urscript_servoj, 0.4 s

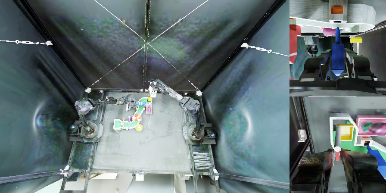R joints -42 29 -24 8 77 137, 327 -51 142, 0 18 -98, -100 -1 0, 5. L joints 48 14 38 65 -49 -35, 238 63 111, 3 -94 -33, 100 3 0, 24. Camera -234 9 1226, 45 -1 -90, 2 -100 2
servoj([-0.7390, 0.5045, -0.4171, 0.1379, 1.3440, 2.3891]) # right
rq_move(234) # right
servoj([0.8387, 0.2417, 0.6591, 1.1268, -0.8620, -0.6165]) # left
rq_move(162) # left

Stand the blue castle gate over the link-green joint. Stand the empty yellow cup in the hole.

servoj([-0.7391, 0.5252, -0.4355, 0.1323, 1.3231, 2.3981]) # right
rq_move(255) # right
servoj([0.8399, 0.2428, 0.6618, 1.1245, -0.8638, -0.6165]) # left
rq_move(255) # left
